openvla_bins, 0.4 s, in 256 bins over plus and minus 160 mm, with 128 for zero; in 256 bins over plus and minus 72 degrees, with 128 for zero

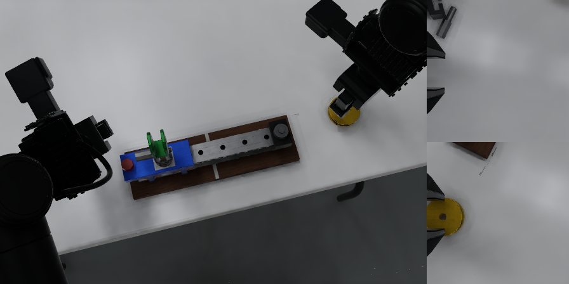R 232 -69 823, 0 28 96, 75 -64 19, 37. L -199 -8 766, -7 -14 99, 88 -47 -1, 38. Camera 825, 0 -28 -96

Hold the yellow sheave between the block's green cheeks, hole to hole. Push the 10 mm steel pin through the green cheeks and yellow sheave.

128 128 128 128 128 128 89 112 130 143 111 114 50 90
